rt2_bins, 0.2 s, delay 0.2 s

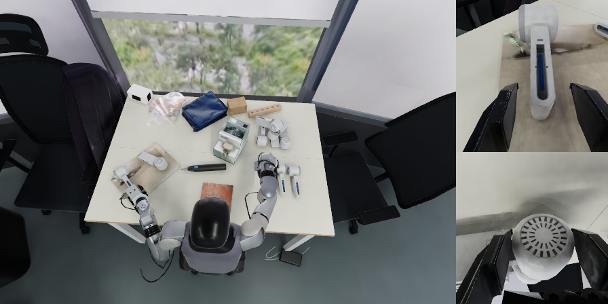R 389 -282 34, 18 -42 -89, 98 8 17, 55. L 229 402 42, 66 62 -43, 69 -73 2, 46. Camera -177 -44 1176, 49 1 -87, 6 -100 2

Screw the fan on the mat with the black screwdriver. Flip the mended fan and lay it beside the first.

0 127 128 128 128 128 129 38 128 129 127 128 128 128 109
